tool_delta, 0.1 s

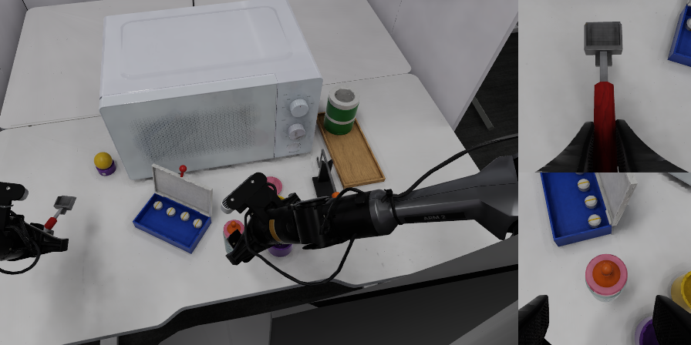R -22 654 357, -45 80 39, 67 1 74, 71. L -389 646 337, 5 84 53, 99 1 -11, 14. Camera 796, 0 80 59, 100 0 0

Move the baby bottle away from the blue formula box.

R497501508499499500501 L500500500500500500486
